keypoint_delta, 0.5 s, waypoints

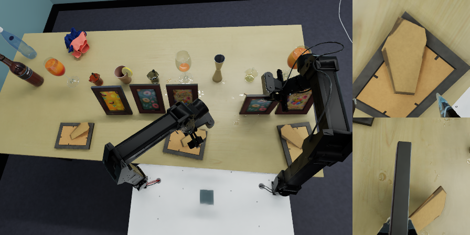R 254 768 343, -64 77 1, 5 2 100, 13. L -52 837 224, 5 100 2, 43 -1 -90, 78. Camera 943, -12 93 33, 99 13 0

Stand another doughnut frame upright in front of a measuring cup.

R500500500498498457501502534 L500524501504500495500501503
